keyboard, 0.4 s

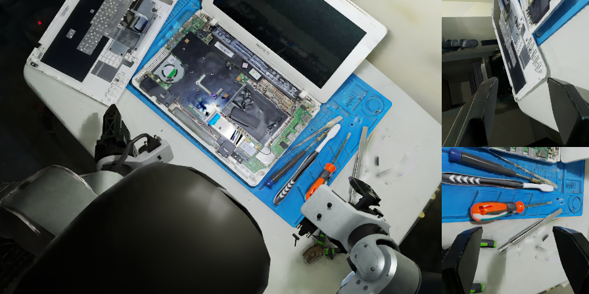R 185 617 29, -6 83 56, 59 -42 68, 59. L -180 667 168, -13 40 91, 7 92 -39, 43. Camera 728, 0 98 17, 100 0 0

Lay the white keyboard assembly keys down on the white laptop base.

R> f1 L> a1 i1 q1 x2
